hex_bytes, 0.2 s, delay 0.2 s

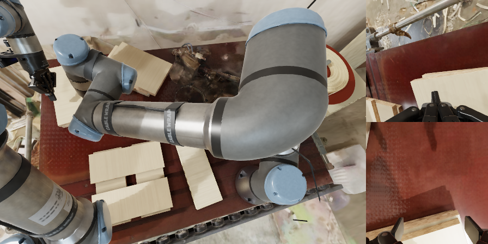R -284 661 307, -18 98 1, 0 1 -100, 88. L -432 647 313, 11 82 -57, 0 57 82, 0. Camera 747, 10 93 34, 99 -11 0

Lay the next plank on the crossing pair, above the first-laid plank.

7B277D80D7E77F278100084F8287D67E87C0798FFF
